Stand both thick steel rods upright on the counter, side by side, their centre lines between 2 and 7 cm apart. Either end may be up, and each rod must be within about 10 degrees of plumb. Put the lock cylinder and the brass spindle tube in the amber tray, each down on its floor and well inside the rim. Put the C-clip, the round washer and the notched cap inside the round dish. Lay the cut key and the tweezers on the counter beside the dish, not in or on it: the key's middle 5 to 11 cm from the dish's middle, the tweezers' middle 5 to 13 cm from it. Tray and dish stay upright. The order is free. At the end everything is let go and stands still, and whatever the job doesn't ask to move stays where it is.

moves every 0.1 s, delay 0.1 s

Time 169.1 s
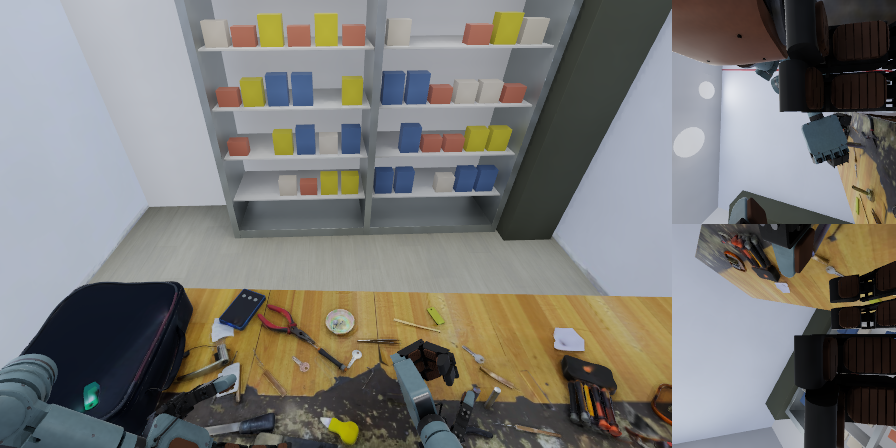C538 R556637321594495533533495406035e599621267 L469627298576439522564565460146e353598264 E500537

R500493500e503502496
hold
hold
hold
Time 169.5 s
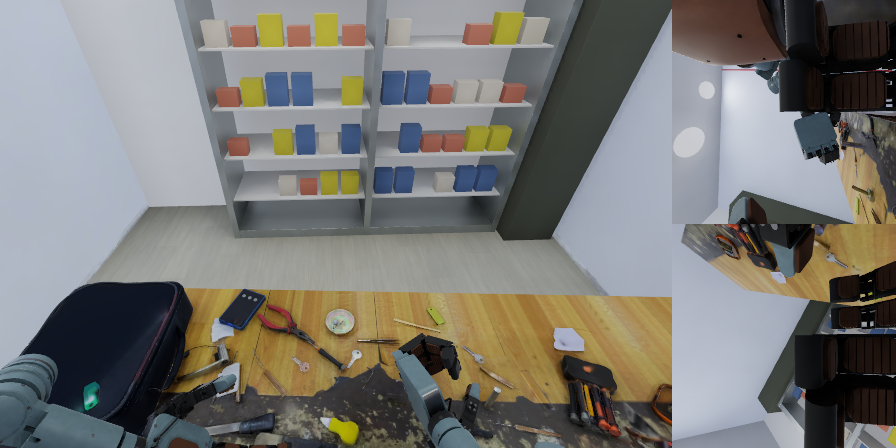C538 R557636321594496534534495406035e602621268 L469627298576439522564565460146e353598264 E500537

hold
hold
hold
hold
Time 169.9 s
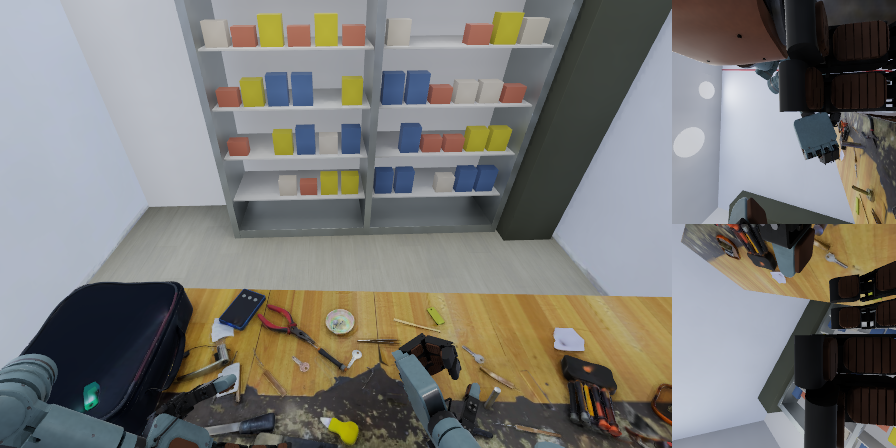C538 R557636321594496534534495406035e602621268 L469627298576439522564565460146e353598264 E500537

hold
hold
hold
hold
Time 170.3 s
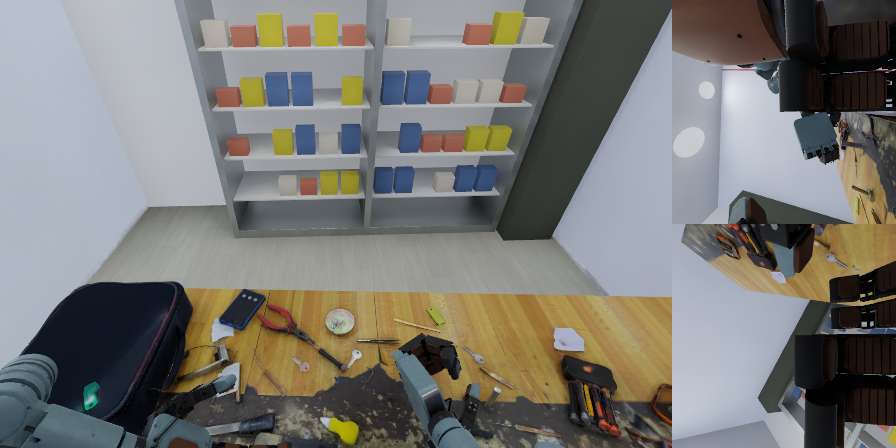C538 R557636321594496534534495406035e602621268 L469627298576439522564565460146e353598264 E500537

hold
hold
